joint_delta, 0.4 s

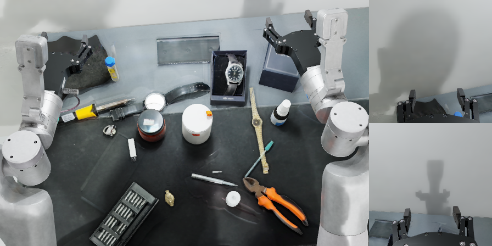R joints 9 7 4 -118 8 53 8, 561 -224 240, 95 13 -27, 13 -99 -2, 71. L joints -10 12 1 -117 -15 52 -4, 561 207 240, 95 -18 -27, -18 -98 1, 71. Camera 113 21 1066, 31 -3 -95, -10 -100 0

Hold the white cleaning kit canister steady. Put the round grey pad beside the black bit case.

R431562498470521466582500 L453580568521497520408455
